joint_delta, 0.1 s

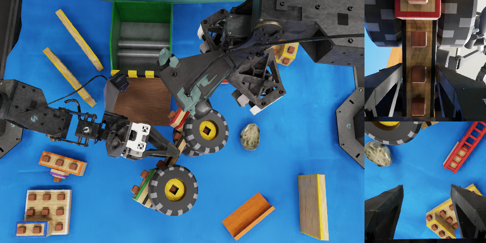R joints -5 7 -6 0 88 -39, 39 -76 226, 1 2 -100, 83 56 2, 44. L joints -8 5 51 4 -38 -95, -72 27 126, -17 -93 -31, -1 -32 95, 31. Camera -134 11 681, 21 -2 -98, 1 -100 2

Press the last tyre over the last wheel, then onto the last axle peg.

R420542456502508629505 L478399444533827440486
